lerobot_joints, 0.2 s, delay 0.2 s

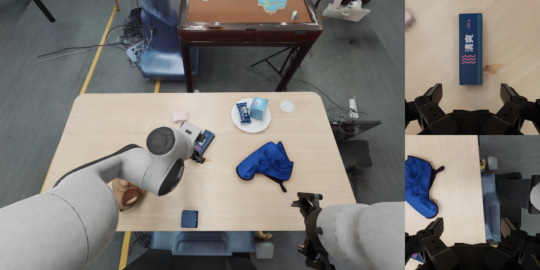R joints -1 -41 1 -154 -1 112 46, 326 -255 315, -1 -2 -100, -100 2 1, 85. L joints -8 18 -10 -132 1 165 -34, 556 55 112, 23 -12 -97, -49 -87 0, 85. Camera 349 -18 794, 39 4 -92, 8 -100 -1
{"right_j1.pos": -1.0, "right_j2.pos": -40.7, "right_j3.pos": 0.6, "right_j4.pos": -154.1, "right_j5.pos": -1.0, "right_j6.pos": 112.4, "right_j7.pos": 46.1, "right_grip.pos": 100, "left_j1.pos": -8.5, "left_j2.pos": 18.5, "left_j3.pos": -10.4, "left_j4.pos": -132.0, "left_j5.pos": 1.0, "left_j6.pos": 164.8, "left_j7.pos": -34.3, "left_grip.pos": 100}

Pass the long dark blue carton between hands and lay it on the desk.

{"right_j1.pos": -1.0, "right_j2.pos": -40.7, "right_j3.pos": 0.6, "right_j4.pos": -154.1, "right_j5.pos": -1.0, "right_j6.pos": 112.4, "right_j7.pos": 46.1, "right_grip.pos": 100, "left_j1.pos": -11.0, "left_j2.pos": 27.5, "left_j3.pos": -7.9, "left_j4.pos": -126.7, "left_j5.pos": 2.9, "left_j6.pos": 168.8, "left_j7.pos": -35.7, "left_grip.pos": 100}
